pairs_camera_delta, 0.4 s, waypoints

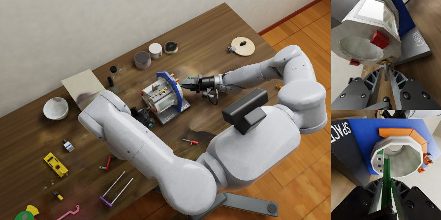R 76 -123 1194, -100 2 1, -2 -41 -91, 16. L -94 3 1157, 23 -55 80, 40 81 43, 17. Camera 1134, 0 -42 -91

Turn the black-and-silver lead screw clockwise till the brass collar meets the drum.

R: rotation rx=+0.1 ry=+0.1 rz=+0.0 grip=-16 | L: position x=+0 y=+1 z=+0 rotation rx=-2.8 ry=+2.4 rz=-1.0
